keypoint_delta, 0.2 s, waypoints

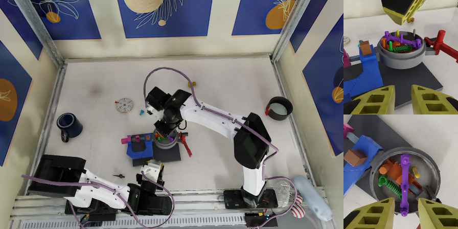R -32 843 428, -18 97 13, 67 3 74, 22. L -67 873 302, 23 25 94, 97 1 -24, 15. Camera 977, -1 86 51, 100 1 0

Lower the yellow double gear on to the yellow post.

R532498505473491496471495509 L493479521513503494505502499
